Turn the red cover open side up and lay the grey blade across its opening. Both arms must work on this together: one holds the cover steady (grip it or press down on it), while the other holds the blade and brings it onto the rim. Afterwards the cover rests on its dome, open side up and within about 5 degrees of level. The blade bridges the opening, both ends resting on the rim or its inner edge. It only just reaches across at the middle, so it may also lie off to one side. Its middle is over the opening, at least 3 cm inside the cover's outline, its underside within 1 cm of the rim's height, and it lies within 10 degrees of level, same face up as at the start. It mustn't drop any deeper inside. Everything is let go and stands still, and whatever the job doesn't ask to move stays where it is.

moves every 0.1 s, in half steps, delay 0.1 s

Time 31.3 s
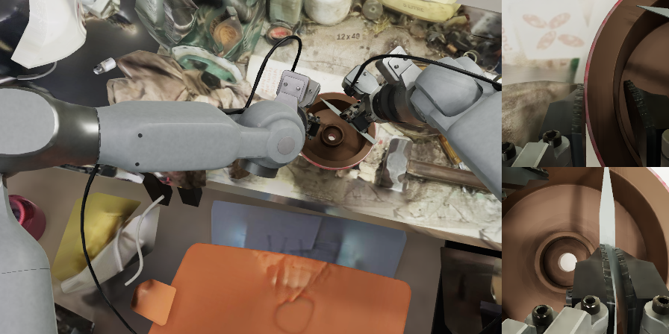C570 R542759369469591529570501572008e596647272 L524765371521586546591500459021e426665319

R503494503
R501496504
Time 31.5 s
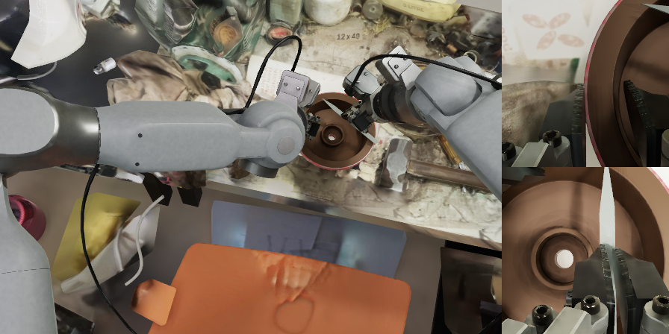C570 R543759369470591529570501572008e595646272 L524765371521586546591500459021e426665319

R501496504
R501496504
R501496504
R501496504
R501496502
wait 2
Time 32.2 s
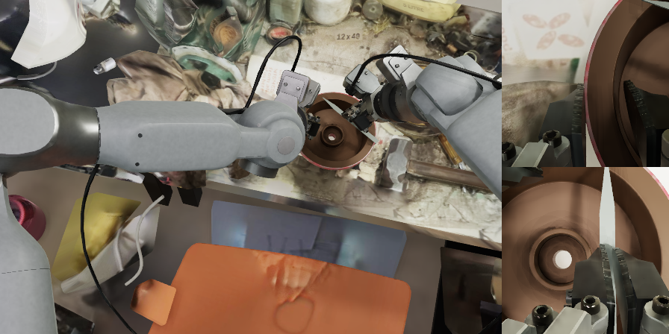C570 R543759369469591529570501572008e595646272 L524765371521586546591500459021e426665319

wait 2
R496504499
R494510500
R494510500
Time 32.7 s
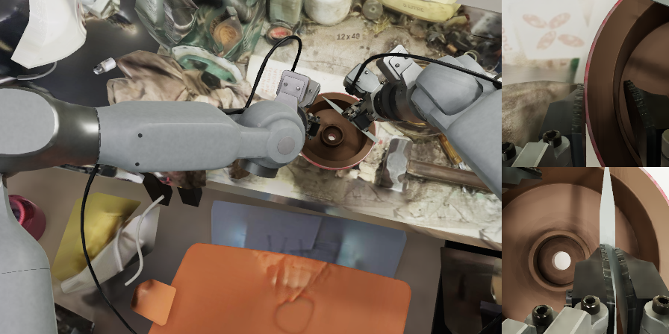C570 R543759369469591529570500572008e595646272 L524765371521586546591500459021e426665319

R493512496e480486510
R493512498e476484511
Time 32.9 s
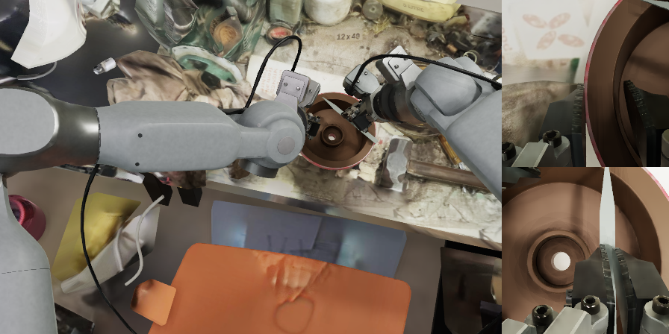C570 R542760369469590529570501571008e594646273 L524765371521586546591500459021e426665319

R501512498
R501512498
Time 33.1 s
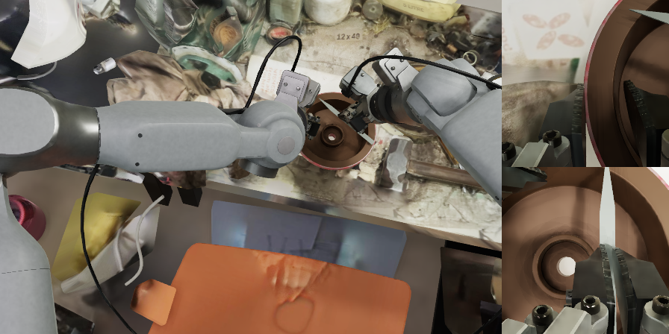C570 R542761369469591529570501572008e592645274 L524765371521586546591500459021e426665319

R500510500
R498512499e486494508
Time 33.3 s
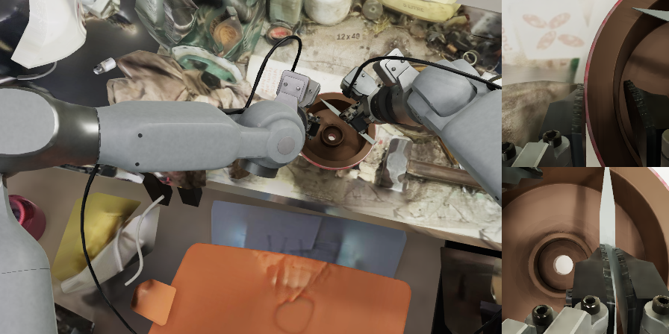C570 R542761369469591530570500571008e592645274 L524765371521586546591500459021e426665319

R498514499e482492509
R500500500500500500500
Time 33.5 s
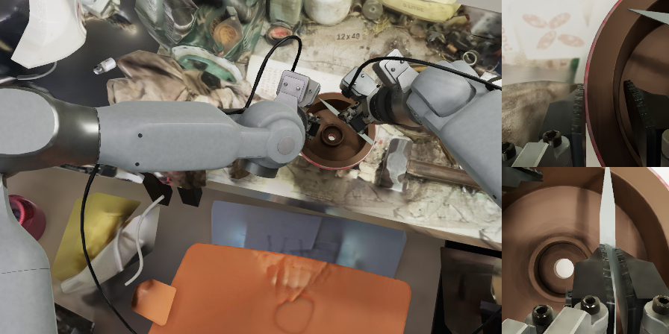C570 R541762370469590530570501571008e591644274 L524765371521586546591500459021e426665319

R500500500
hold
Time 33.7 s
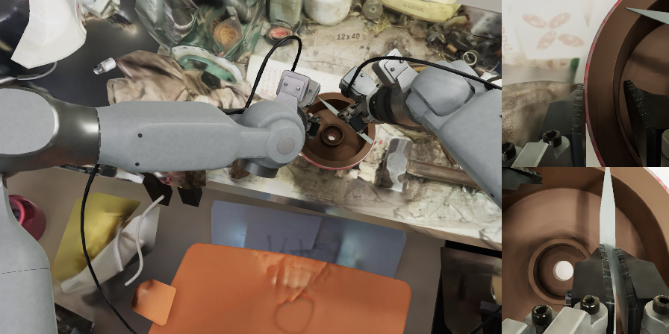C570 R541762370469590530570501571008e590644275 L524765371521586546591500459021e426665319

hold
hold
R499504498
R499504498
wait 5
R500502500500500500514
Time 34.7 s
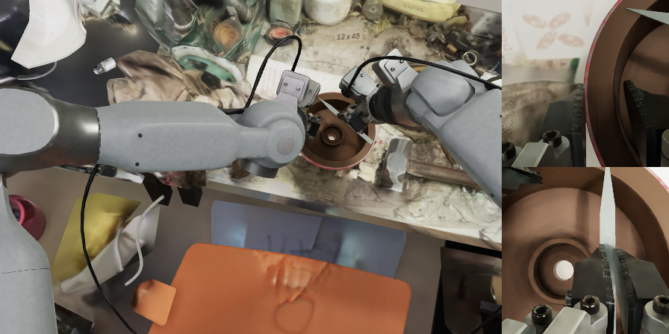C570 R541762370469590530570501571008e590644275 L524765371521586546591500459021e426665319

R500502500500500500514
R500502500500500500511
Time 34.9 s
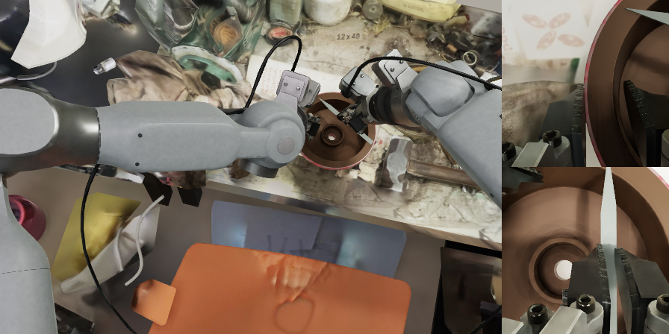C570 R541762370469590530570501571014e590644275 L524765371521586546591500459021e426665319

hold
hold
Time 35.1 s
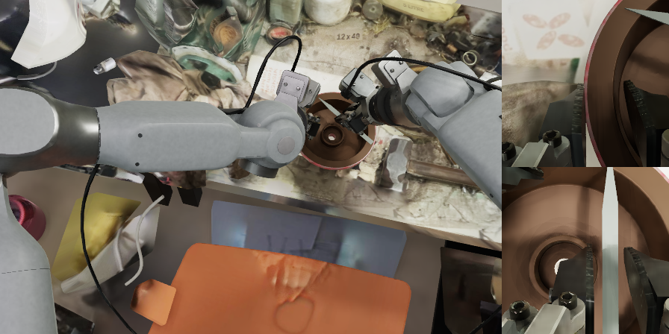C570 R541763370469590529570501571021e590644275 L524765371521586546591500459021e426665319

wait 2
R501484502 L501500502500500500518
R501470502 L501500502500500500518
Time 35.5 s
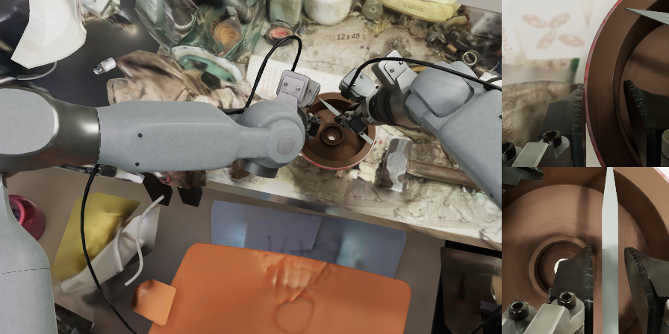C570 R541763370469590529570501571021e590644275 L524765371521586546591500459021e426665319

R500460500 L500500500500500500516
R501460498 L500500500500500500506
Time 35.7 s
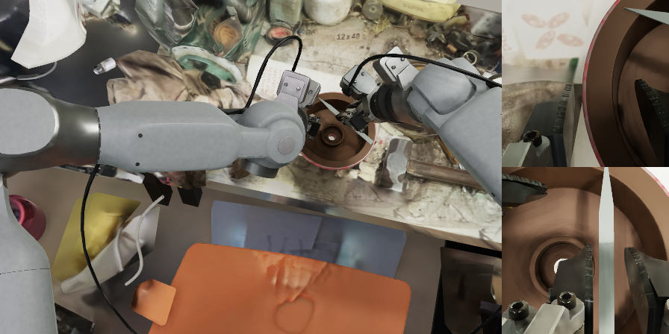C570 R542760370469590530570501571021e590642274 L524765371521586546591500459035e426665319

R511454486 L499478498
R521450479e505458467 L498454494
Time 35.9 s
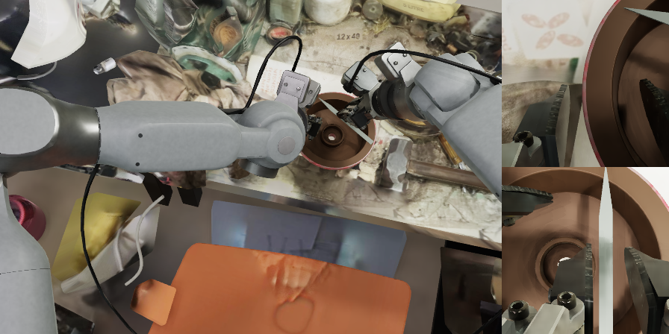C570 R542756369469590529570501571021e590640272 L524765371521587545591500458038e426664319

R531446470e509452458 L488428487
R537446464 L477418478
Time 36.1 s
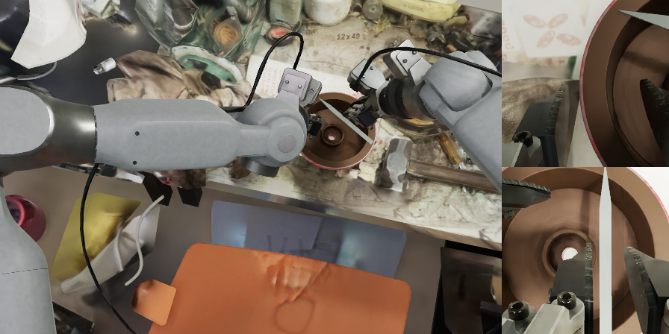C570 R544751367469590530570501571021e591636269 L524760370521587545591500458038e425661318

R539444462 L468410468
R537444462 L464406461e436472475
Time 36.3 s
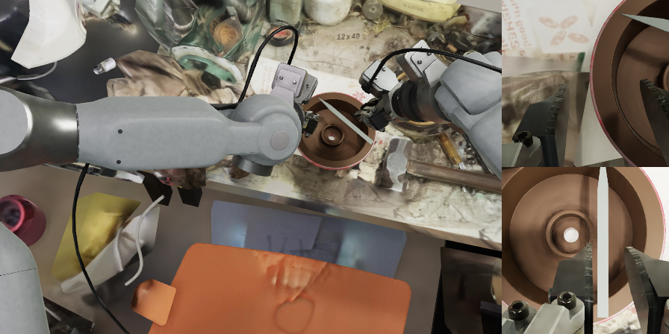C570 R548746363469590530570501571021e593632264 L521752367521587545591500459038e420657316

R520464477 L477440478e456492484
R506486492 L495478491
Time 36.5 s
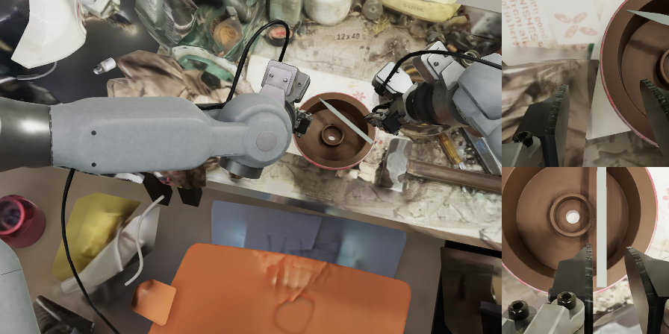C570 R551741360469590530570501571021e595629260 L517744364521586546591500459038e415655314

R499500496
hold
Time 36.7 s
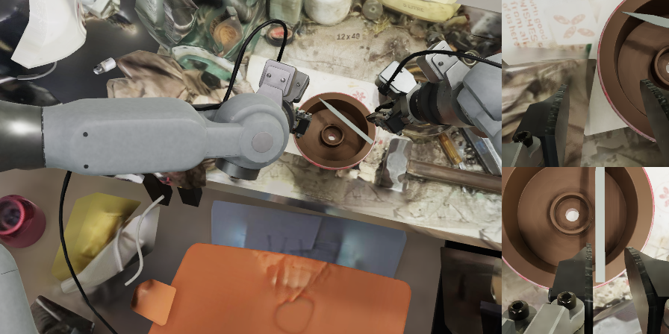C570 R551740360469590530570501571021e595629259 L517743363521586546591500458038e414655314

hold
hold
hold
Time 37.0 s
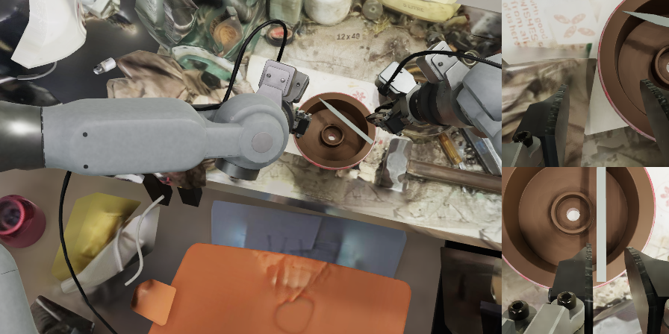C570 R551740360469590530570501571021e595629259 L517743363521586546591500458038e414655314

hold
hold
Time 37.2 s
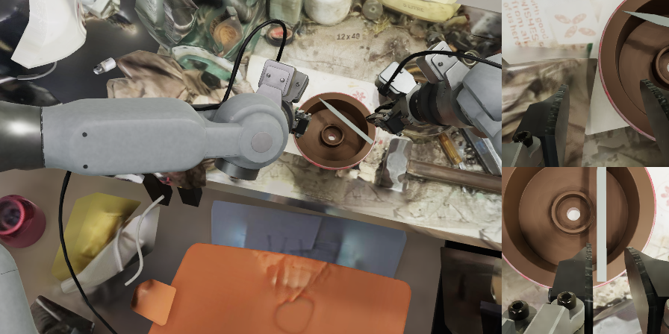C570 R551740360469590530570501571021e595629259 L517743363521586546591500458038e414655314

hold
hold
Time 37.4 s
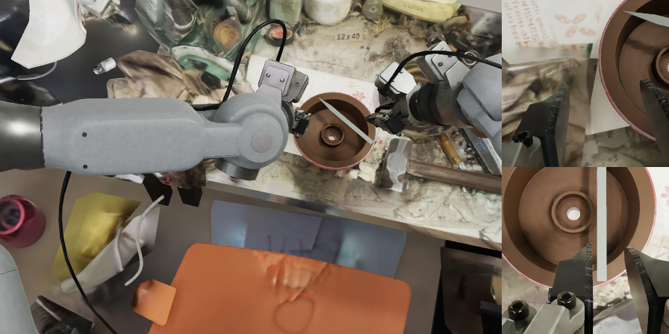C570 R551740360469590530570501571021e595629259 L517743363521586546591500458038e414655314

hold
hold
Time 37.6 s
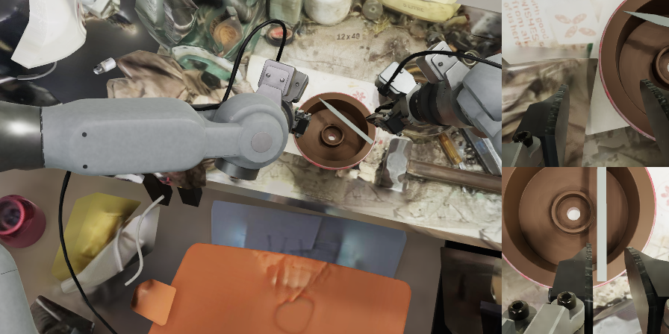C570 R551740360469590530570501571021e595629259 L517743363521586546591500458038e414655314

hold
hold
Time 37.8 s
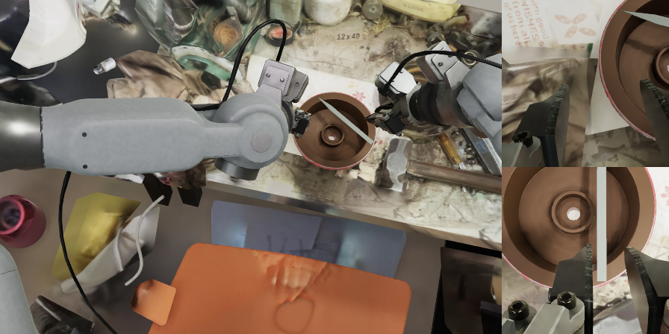C570 R551740360469590530570501571021e595629259 L517743363521586546591500458038e414655314

hold
hold
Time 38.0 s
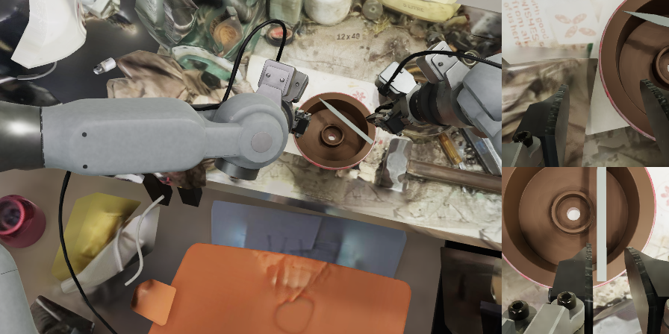C570 R551740360469590530570501571021e595629259 L517743363521586546591500458038e414655314

hold
hold
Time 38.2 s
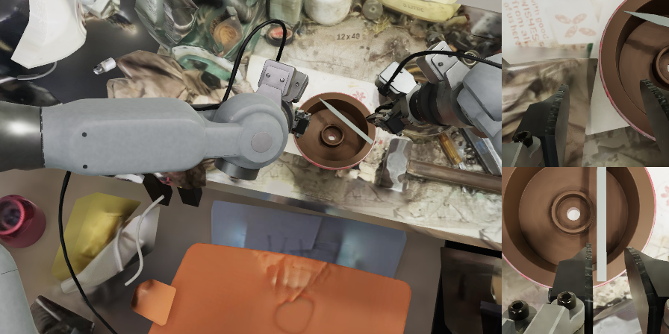C570 R551740360469590530570501571021e595629259 L517743363521586546591500458038e414655314

done
